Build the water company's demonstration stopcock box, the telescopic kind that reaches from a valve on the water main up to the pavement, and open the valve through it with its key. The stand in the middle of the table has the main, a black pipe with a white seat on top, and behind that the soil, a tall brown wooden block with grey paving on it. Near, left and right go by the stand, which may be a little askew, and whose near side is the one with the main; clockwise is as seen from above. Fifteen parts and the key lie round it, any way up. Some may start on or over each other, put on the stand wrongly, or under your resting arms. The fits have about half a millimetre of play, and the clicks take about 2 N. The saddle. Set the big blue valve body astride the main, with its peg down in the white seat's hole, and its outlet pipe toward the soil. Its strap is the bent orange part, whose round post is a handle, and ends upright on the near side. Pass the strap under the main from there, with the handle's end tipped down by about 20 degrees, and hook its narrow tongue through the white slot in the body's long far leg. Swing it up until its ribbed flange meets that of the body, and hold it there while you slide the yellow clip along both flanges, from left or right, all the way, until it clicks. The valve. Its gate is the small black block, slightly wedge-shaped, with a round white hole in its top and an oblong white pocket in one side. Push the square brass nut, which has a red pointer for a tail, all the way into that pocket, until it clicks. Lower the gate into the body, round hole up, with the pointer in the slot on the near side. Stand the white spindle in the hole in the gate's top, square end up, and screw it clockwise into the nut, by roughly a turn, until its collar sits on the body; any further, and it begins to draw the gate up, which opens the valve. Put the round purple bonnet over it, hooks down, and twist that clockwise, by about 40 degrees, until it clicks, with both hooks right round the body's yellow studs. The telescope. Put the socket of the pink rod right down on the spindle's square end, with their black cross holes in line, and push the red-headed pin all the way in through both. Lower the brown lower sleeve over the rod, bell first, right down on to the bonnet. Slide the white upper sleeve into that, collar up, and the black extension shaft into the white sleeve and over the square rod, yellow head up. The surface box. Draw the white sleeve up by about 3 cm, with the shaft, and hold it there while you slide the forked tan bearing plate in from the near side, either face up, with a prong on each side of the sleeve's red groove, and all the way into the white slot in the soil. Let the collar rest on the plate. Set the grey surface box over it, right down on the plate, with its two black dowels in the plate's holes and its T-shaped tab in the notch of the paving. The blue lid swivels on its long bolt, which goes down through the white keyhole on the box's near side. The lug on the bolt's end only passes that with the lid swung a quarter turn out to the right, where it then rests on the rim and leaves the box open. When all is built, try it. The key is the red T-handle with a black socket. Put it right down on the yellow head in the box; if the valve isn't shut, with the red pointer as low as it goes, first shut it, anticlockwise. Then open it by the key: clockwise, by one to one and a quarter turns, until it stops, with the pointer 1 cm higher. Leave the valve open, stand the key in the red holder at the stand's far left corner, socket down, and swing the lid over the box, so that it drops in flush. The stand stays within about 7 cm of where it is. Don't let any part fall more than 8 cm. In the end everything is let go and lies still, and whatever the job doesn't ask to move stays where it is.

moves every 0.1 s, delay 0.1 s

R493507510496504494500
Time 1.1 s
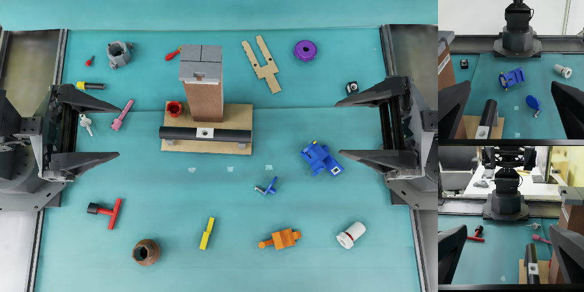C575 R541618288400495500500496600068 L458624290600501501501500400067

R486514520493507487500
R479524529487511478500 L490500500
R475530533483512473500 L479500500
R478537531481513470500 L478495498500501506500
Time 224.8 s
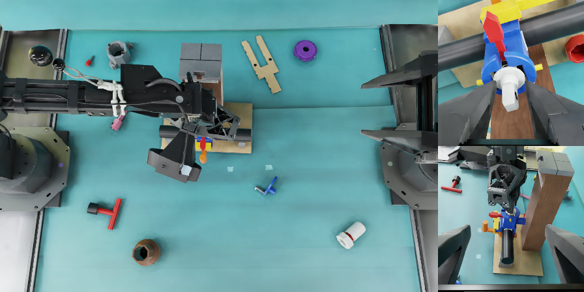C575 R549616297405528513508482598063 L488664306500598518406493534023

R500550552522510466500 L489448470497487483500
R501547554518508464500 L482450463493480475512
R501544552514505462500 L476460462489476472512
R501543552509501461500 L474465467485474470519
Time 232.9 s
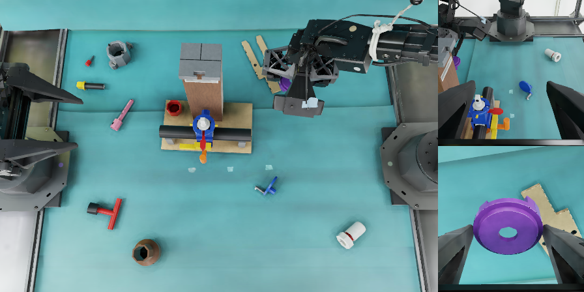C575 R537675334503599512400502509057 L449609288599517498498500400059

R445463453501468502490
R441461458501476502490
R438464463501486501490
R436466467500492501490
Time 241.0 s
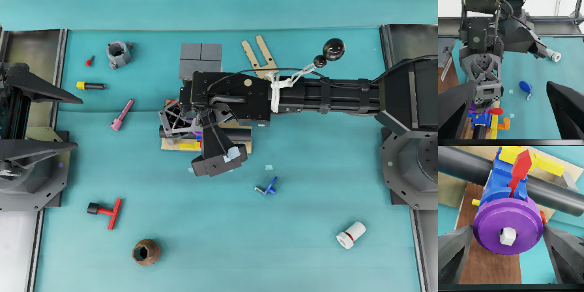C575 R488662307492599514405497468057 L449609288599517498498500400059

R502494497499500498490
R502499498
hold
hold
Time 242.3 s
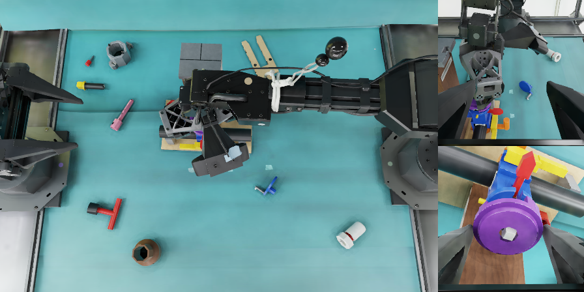C575 R489661307494599513405499468057 L449609288599517498498500400059

R498507499
R498507500
R499507500
R500505501
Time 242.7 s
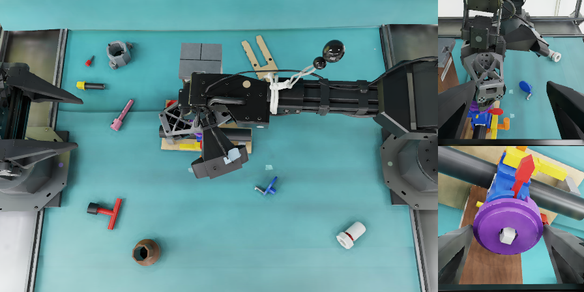C575 R488662306495599514406500467057 L449609288599517498498500400059

R500505500
R501505501
R501505501
R500505501
R501505501
R500503500
R500502500
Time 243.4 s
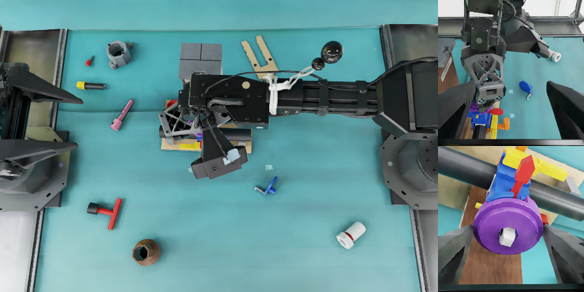C575 R488662306495599514405500467057 L449609288599517498498500400059

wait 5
R500502501
R500503501
R501505504499501500490
R501504505
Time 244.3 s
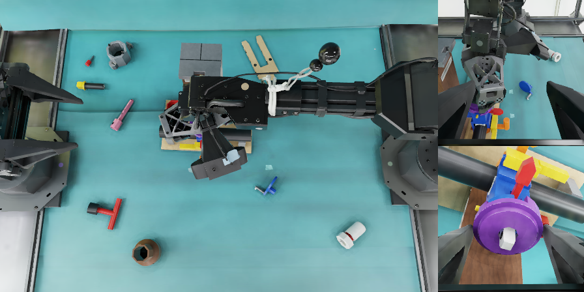C575 R488663307495599514405500467057 L449609288599517498498500400059

R501506505
R500508504
R500508504
R501507504
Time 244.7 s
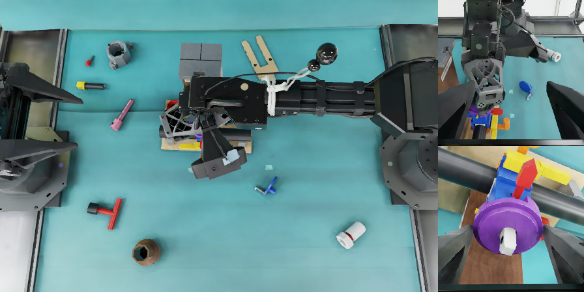C575 R488665307495599514405500468057 L449609288599517498498500400059

R500505501
R500502498
R501503499
R501502500
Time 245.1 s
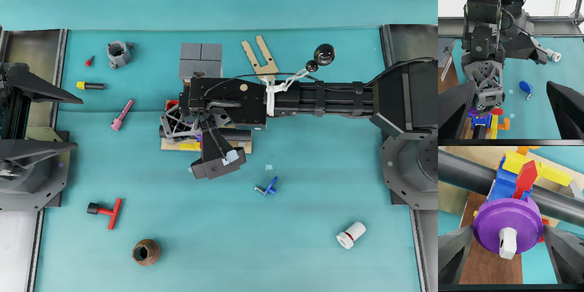C575 R488666307495599514405500468057 L449609288599517498498500400059

R501502501
R501502500
R501502501
R500503500
R501502501
R501503500
R501502501
R501502500
hold
R500503500
R501502500
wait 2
R501503501
R501503500
hold
R501502500
R501502500
hold
R501502501
hold
R501502500
R501503500
R500503500
R501503500499508500490
R501502500499516500490
R500502500499520499490
R500503499499521499490
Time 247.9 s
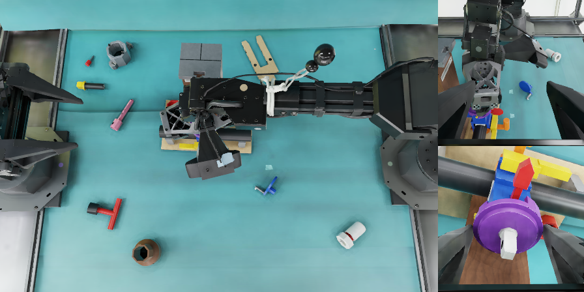C575 R488666307496599514402499480057 L449609288599517498498500400059

R499502499499521500490
R499502499499521500490
R499502499500521499490
R499502500500521500490
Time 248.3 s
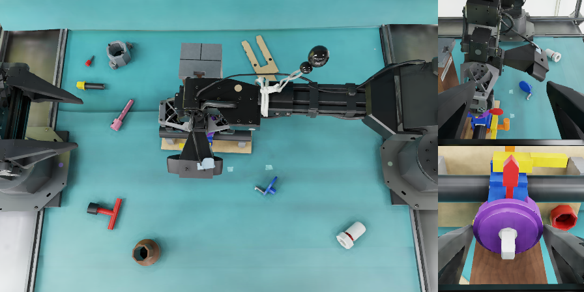C575 R489666307500599514400499508057 L449609288599517498498500400059

R499503499500519500490
R499502500500517500490
R499503500499514499490
R500503499499512499490
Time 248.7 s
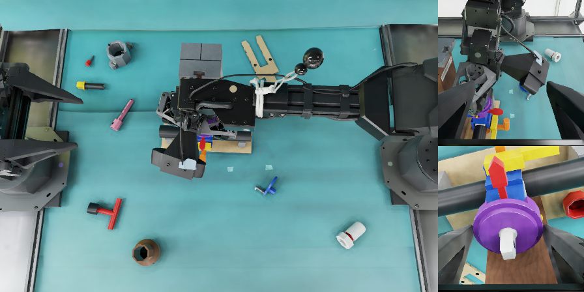C575 R489666307503599514405498531057 L449609288599517498498500400059

R500503499499509499490
R499503499499506500490
R499503499499503500490
R500500500500500500490
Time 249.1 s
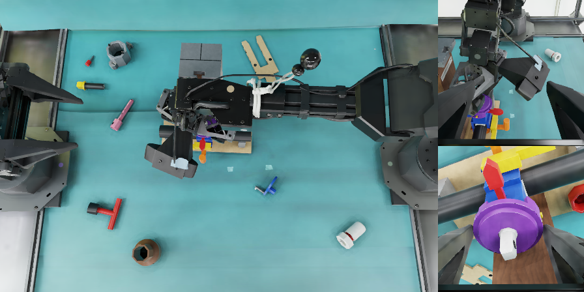C575 R489666307504599514408499540057 L449609288599517498498500400059

hold
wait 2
R500500500500500500514 L499513505495496507493
R500500500500500500511 L497526511491492515493
R500487499500500500509 L495541519487487524489
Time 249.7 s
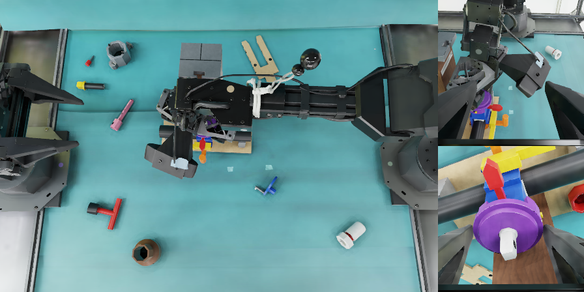C575 R489666307505599514408499540061 L448611289598521500501495400055

R499472497 L494550524485485530492
R500452487500502506500 L492553528483483532489
R501439478499504512500 L491553527481482533492
R507427468498507522500 L490553524480483532500
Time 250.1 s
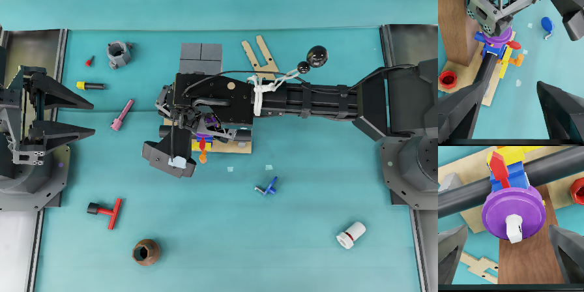C575 R490659305505599513409499542067 L446629298583555510524481405041

R513420463497509530500 L490553523479484532500
R522424463494511533496 L490552523479483532500
R529431466491512533500 L490552523479483533500
R538437470487513534495 L490551523480483532500
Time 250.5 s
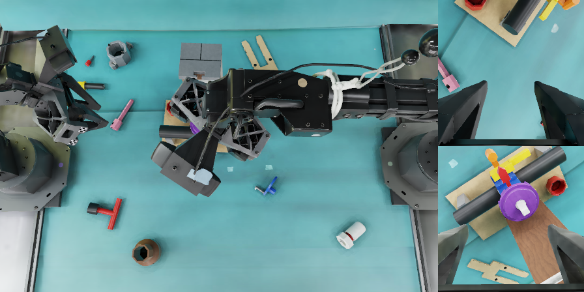C575 R495636293475596510421473555065 L442649306551586507553475419039

R544442474484514535500 L490550523480483532500
R550450478481515534500 L489549523480483532500
R554457481479515533500 L489549523480483532500
R556468487476514532500 L489546522482484530500
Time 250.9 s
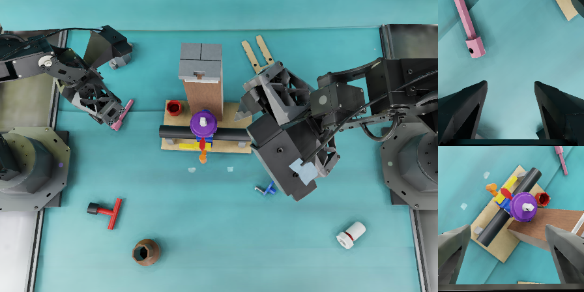C575 R511616284439580501449459576061 L438668314513599489577483439039

R556475493475513531500 L489544521483485529500
R555486500474513530500 L491534512488490519500
R554493506473514529500 L494525504493494511500
R548502511474513526500 L497511500498497504500
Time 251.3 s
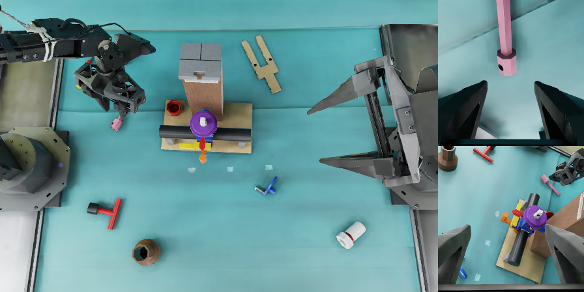C575 R532607282413550494478473594061 L435684320486595471589499454039

R544506515475513525500 L499502499
R531509517481511519500 L499498500
R521510515487509514500 L499497499
R508508511493506507500 L499497499
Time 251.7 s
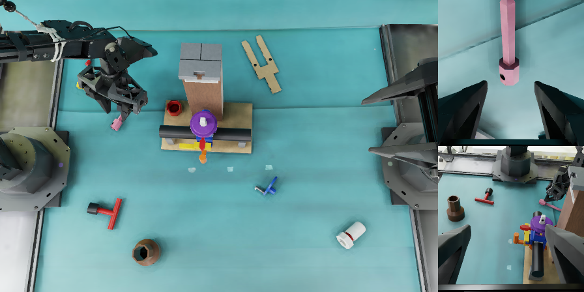C575 R548608286402521497497497600061 L435686320484594469589500455039

R500505505497503502500 L499497499
R496503502 L499496499
R495503501 L499497499
R495503501 L499497499
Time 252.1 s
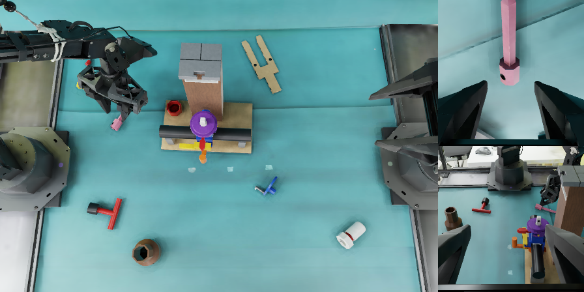C575 R551609288401516500501502600061 L435686320484594469590501455039

R495503501 L499498499
R495503501
R496501501
hold
